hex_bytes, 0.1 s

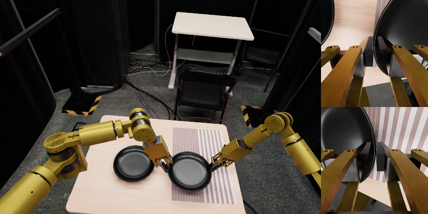R 273 855 511, -41 91 6, 91 41 6, 8. L 66 857 503, 34 94 1, 94 -34 7, 7. Camera 942, 3 68 74, 100 -4 0

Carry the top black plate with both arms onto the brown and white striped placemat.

7F983E80B8068057E5FFF7EC82583180180E7EDFFF
